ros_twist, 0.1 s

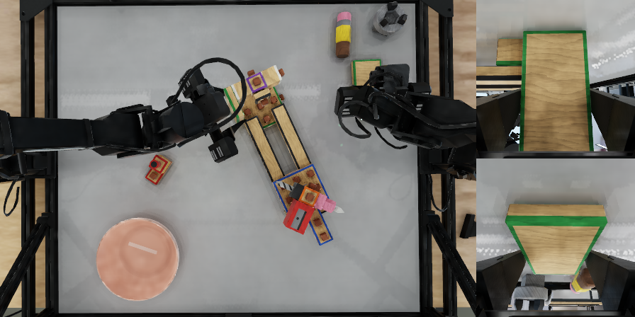R 160 -303 14, 58 2 -82, -4 100 -1, 63. L 110 5 66, 34 -74 -57, 91 41 1, 63. Camera -5 -6 716, 1 1 -100, -1 -100 -1

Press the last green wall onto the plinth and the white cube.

right_twist: {linear: {x: 0.000, y: 0.000, z: 0.000}, angular: {x: 0.00, y: 0.00, z: 0.00}}
right_gripper: {position: 0.023}
left_twist: {linear: {x: 0.000, y: 0.000, z: 0.000}, angular: {x: 0.00, y: 0.00, z: 0.00}}
left_gripper: {position: 0.022}
